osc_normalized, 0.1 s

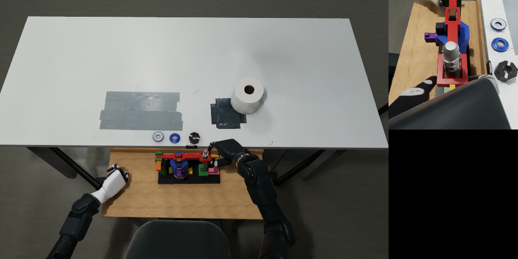R 470 -74 119, -6 72 -69, 100 6 -2, 39, tips -16 84 195, -9 137 188, -19 101 133, -40 110 125, -61 122 120. L 440 313 -46, 55 20 -81, 37 -93 3, 37, tips 61 89 162, 53 160 157, 50 112 118, 72 114 107, 94 120 97. Camera 77 -37 1145, 44 2 -90, 5 -100 0

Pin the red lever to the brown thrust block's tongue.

[0.000, 0.000, 0.000, 0.000, 0.000, 0.000, 0.58, 0.000, 0.000, 0.000, 0.000, 0.000, 0.000, 0.000, 0.000, 0.000, 0.000, 0.000, 0.000, 0.000, 0.000, 0.000, 0.003, 0.003, -0.020, 0.000, 0.000, 0.000, 0.16, 0.000, 0.000, 0.000, 0.000, 0.000, 0.000, 0.000, 0.000, 0.000, 0.000, 0.000, 0.000, 0.000, 0.000, 0.000]
